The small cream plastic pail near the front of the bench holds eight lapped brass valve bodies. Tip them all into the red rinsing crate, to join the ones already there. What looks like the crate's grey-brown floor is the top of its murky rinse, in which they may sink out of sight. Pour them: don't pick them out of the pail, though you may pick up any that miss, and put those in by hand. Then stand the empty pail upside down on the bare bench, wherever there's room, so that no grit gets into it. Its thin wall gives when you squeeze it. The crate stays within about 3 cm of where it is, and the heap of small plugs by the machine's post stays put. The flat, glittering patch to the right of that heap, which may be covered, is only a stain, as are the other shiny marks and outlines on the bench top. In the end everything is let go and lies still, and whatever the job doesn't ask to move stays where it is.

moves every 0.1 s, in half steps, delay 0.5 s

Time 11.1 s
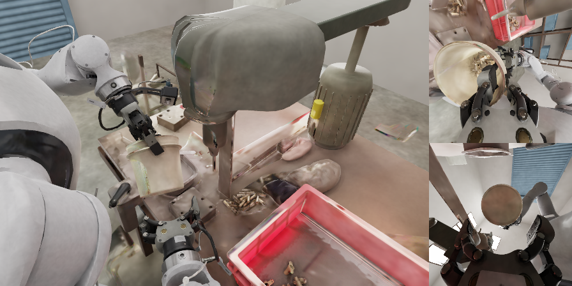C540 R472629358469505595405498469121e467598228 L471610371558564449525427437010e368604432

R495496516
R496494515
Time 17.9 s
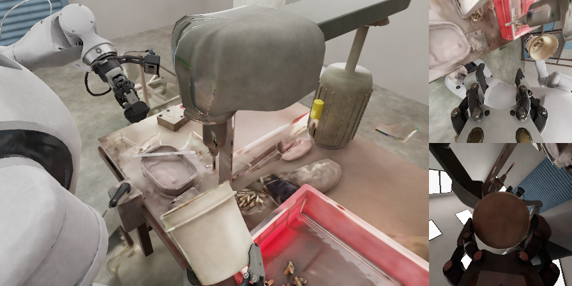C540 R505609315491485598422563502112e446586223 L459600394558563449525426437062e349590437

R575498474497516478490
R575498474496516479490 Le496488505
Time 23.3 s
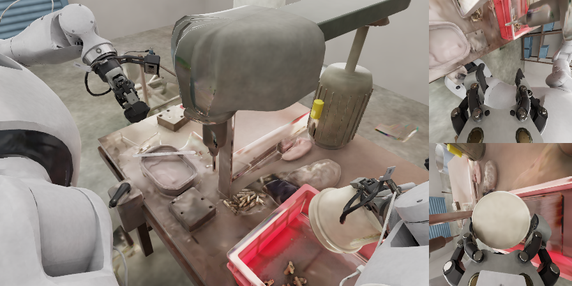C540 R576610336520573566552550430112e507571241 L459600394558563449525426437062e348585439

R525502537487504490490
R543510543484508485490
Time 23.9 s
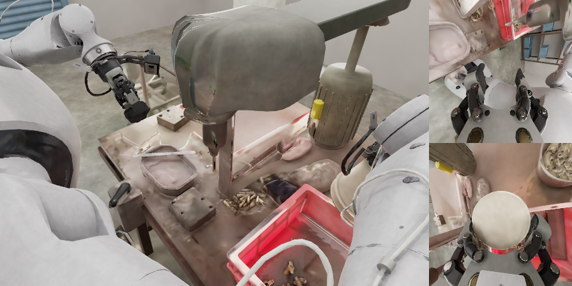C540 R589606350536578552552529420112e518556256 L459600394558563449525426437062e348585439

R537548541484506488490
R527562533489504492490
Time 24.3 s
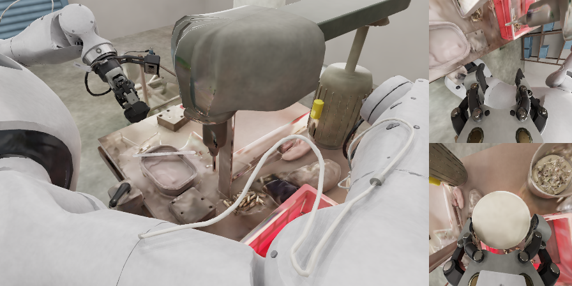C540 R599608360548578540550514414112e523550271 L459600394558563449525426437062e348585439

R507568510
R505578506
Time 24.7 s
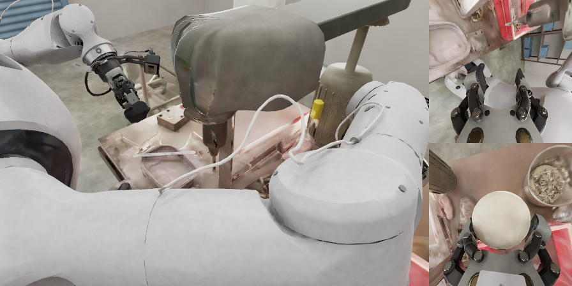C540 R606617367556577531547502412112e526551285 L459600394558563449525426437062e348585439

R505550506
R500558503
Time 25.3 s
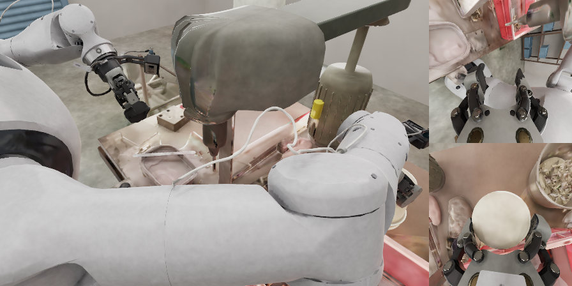C540 R609634370557577530546500411112e527558293 L459600394558563449525426437062e348585439

R504516498
R504510501
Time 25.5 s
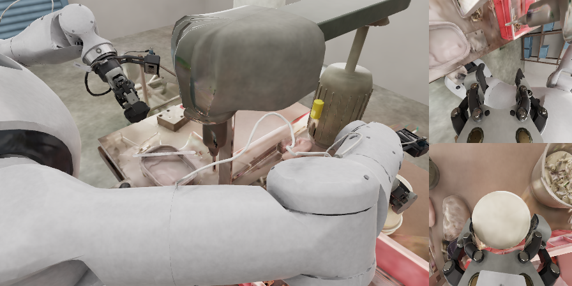C540 R609639370556577529546500411112e527561294 L459600394558563449525426437062e348585439

R500514500
R500510500
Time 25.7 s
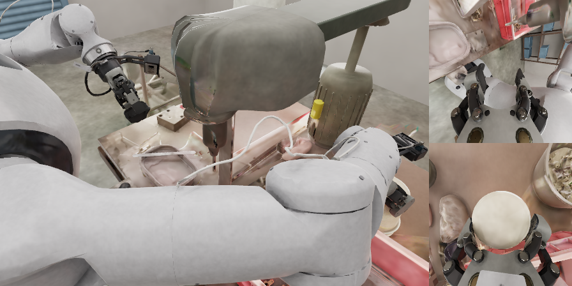C540 R609643370556577530546501411112e527562296 L459600394558563449525426437062e348585439

R500510500
R500510500e499492512
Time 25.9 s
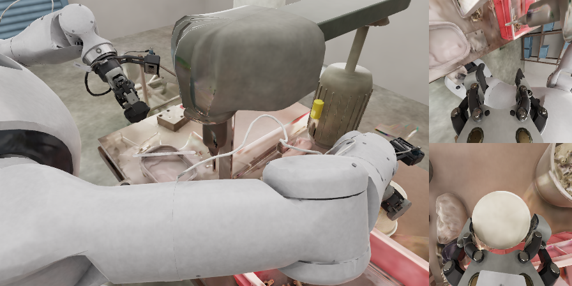C540 R609645370556577530546500411112e527562298 L459600394558563449525426437062e348585439

R500512500e498490513
R500508497
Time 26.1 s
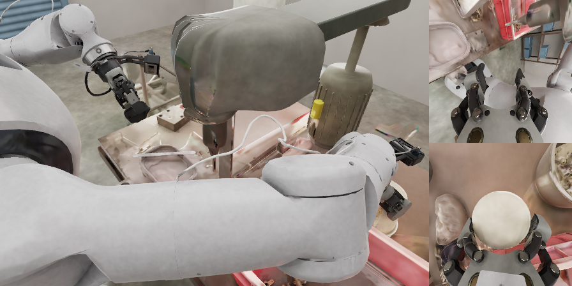C540 R609646370556577530546500411112e527562298 L459600394558563449525426437062e348585439

R496508495
R496508495
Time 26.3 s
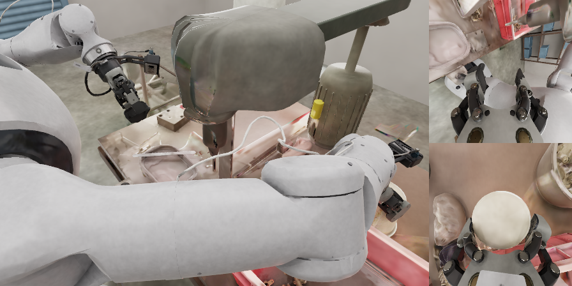C540 R609647370556577529546500411112e527563299 L459600394558563449525426437062e348585439

R496508495
R496508495
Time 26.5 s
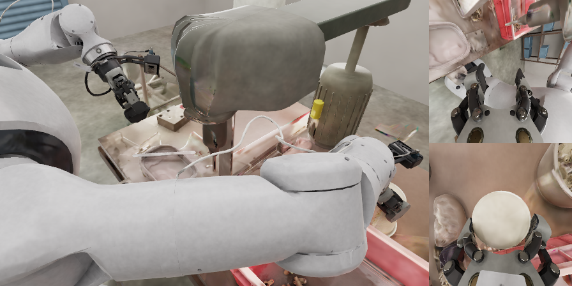C540 R609647371557577530546501411112e527562300 L459600394558563449525426437062e348585439

R496508495
R496506495
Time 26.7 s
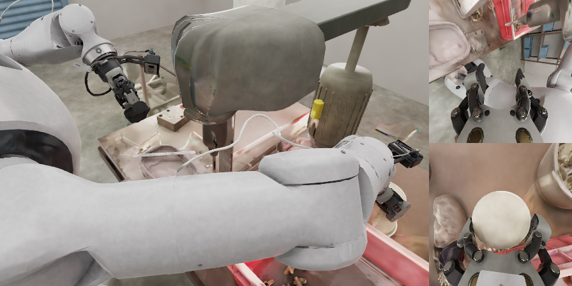C540 R610647371557577530546501411112e527562300 L459600394558563449525426437062e348585439

R496506495
R496508495499500502514
R495508496499500502510
R497506498500500500507
R502496501
R503496500
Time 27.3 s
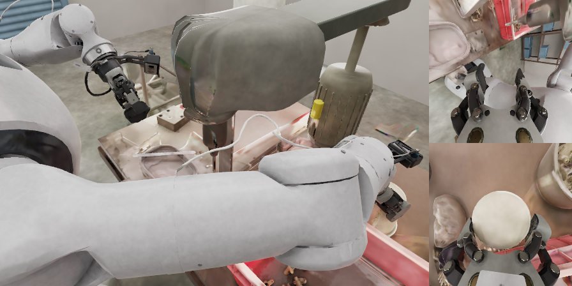C540 R610647371557577530546501411112e527562300 L459600394558563449525426437062e348585439

R503496502
R503496502
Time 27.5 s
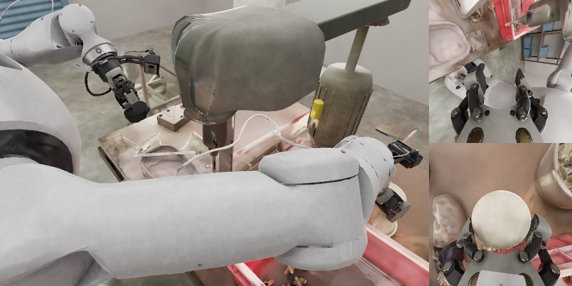C540 R609648370556577530546500411116e527562300 L459600394558563449525426437062e348585439

R496478499
R488462496
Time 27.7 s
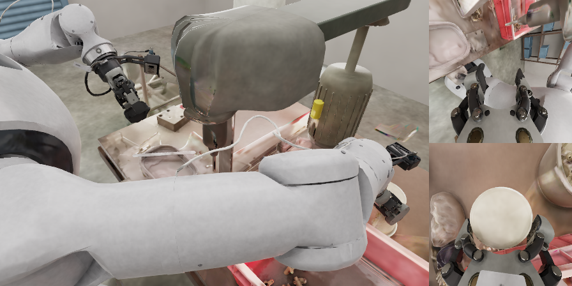C540 R609649370556577530546500411120e527562300 L459600394558563449525426437062e348585439

R480428490
R474406485
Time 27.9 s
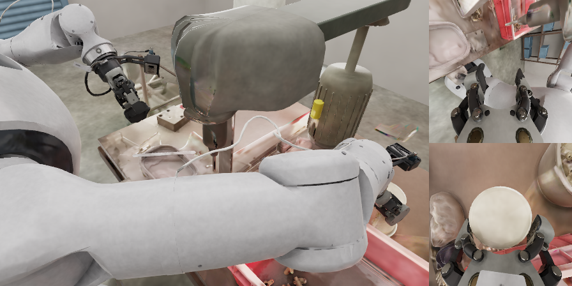C540 R609649370556577530546500411120e527562300 L459600394558563449525426437062e348585439

R477406487
R481424488
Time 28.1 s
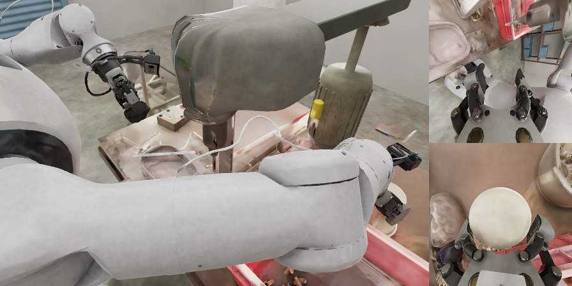C540 R609648370556577530546500411120e527561300 L459600394558563449525426437062e348585439

R490460493
R498486499
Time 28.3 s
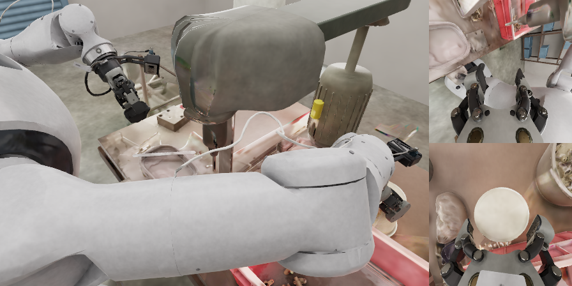C540 R607644369556577530546500411120e527558297 L459600394558563449525426437062e348585439

hold
hold
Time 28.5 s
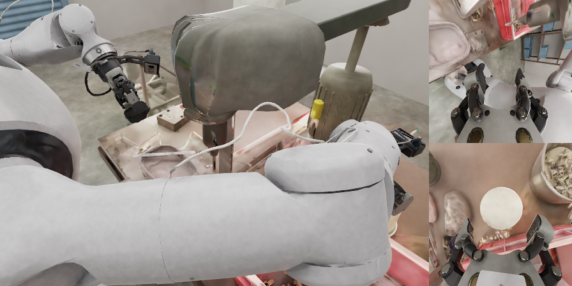C540 R604635368556577530546500411120e527553292 L459600394558563449525426437062e348585439

hold
hold
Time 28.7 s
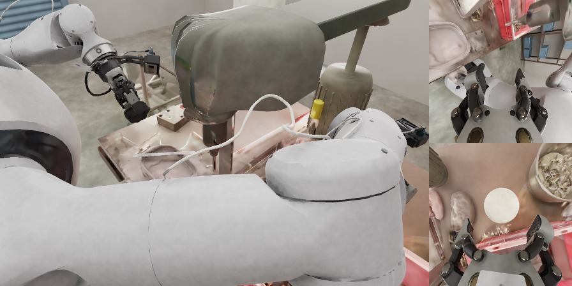C540 R602628367556577530546501411120e526550288 L459600394558563449525426437062e348585439

hold
hold
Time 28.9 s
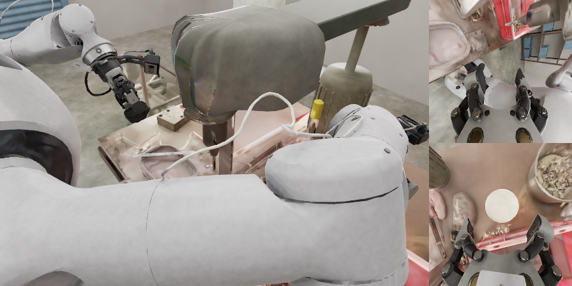C540 R602627367556577530546501411120e526549288 L459600394558563449525426437062e348585439

hold
hold
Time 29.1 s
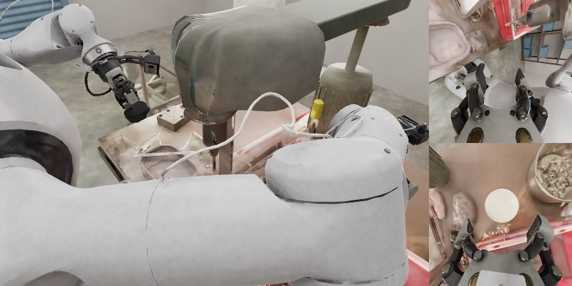C540 R602627367556577530546501411120e526549288 L459600394558563449525426437062e348585439

hold
hold
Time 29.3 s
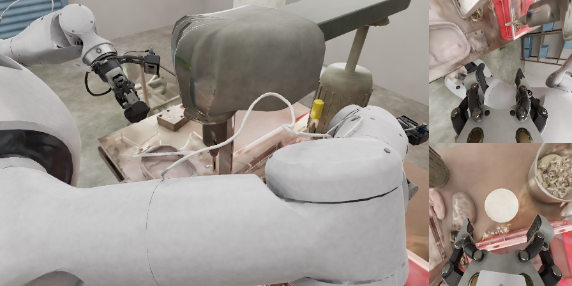C540 R602627367556577530546501411120e526549288 L459600394558563449525426437062e348585439

hold
hold
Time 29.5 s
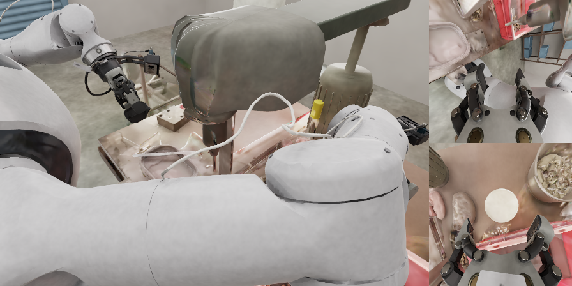C540 R602628367556577530546501411120e526549288 L459600394558563449525426437062e348585439

hold
hold
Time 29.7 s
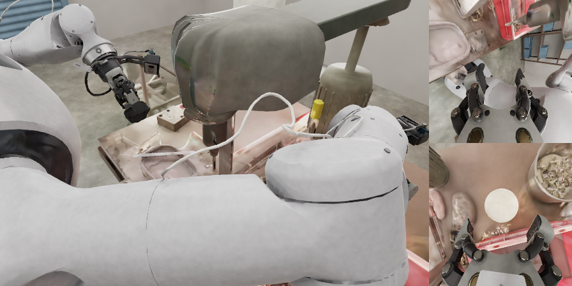C540 R602628367556577530546501411120e526549288 L459600394558563449525426437062e348585439

hold
hold
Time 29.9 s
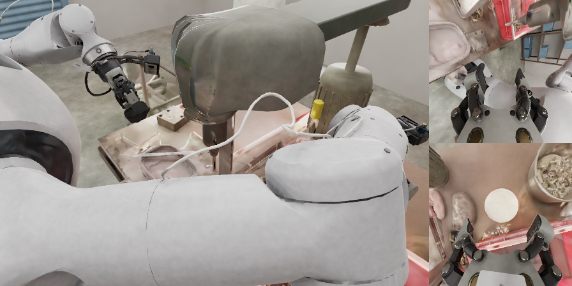C540 R602628367556577530546501411120e526549288 L459600394558563449525426437062e348585439

done
